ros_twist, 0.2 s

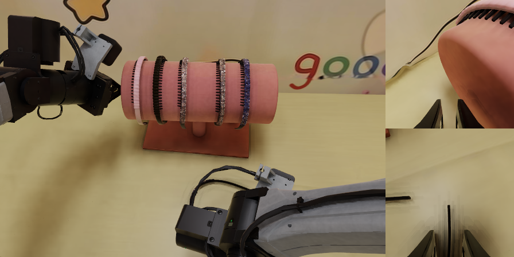R 177 -77 24, 59 -26 -77, -40 -92 1, 25. L 374 219 150, 64 -41 -65, -54 -84 0, 15. Camera -45 27 591, 59 5 -80, 6 -100 -3

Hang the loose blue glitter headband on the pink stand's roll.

right_twist: {linear: {x: 0.002, y: 0.000, z: 0.000}, angular: {x: 0.00, y: 0.00, z: 0.00}}
right_gripper: {position: 0.026}
left_twist: {linear: {x: 0.000, y: 0.000, z: 0.000}, angular: {x: 0.00, y: 0.00, z: 0.00}}
left_gripper: {position: 0.016}
